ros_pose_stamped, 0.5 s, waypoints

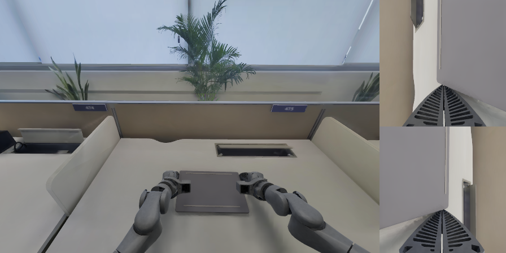R 602 -247 14, 81 10 -58, 58 0 81, 0. L 605 97 17, 81 -11 -58, -58 0 -81, 0. Base. Camera 48 24 670, 85 1 -53, 1 -100 0
right_pose: {position: {x: 0.6019, y: -0.2470, z: 0.0143}, orientation: {x: 0.611, y: 0.646, z: 0.354, w: 0.290}}
right_gripper: {position: 0.0000}
left_pose: {position: {x: 0.6046, y: 0.0968, z: 0.0167}, orientation: {x: -0.611, y: 0.646, z: -0.356, w: 0.288}}
left_gripper: {position: 0.0000}
base: {forward: 0.0000, left: 0.0000, turn_left: 0.000}

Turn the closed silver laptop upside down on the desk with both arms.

right_pose: {position: {x: 0.5738, y: -0.2664, z: 0.0142}, orientation: {x: 0.607, y: 0.650, z: 0.356, w: 0.286}}
left_pose: {position: {x: 0.5712, y: 0.0773, z: 0.0158}, orientation: {x: -0.615, y: 0.643, z: -0.354, w: 0.289}}
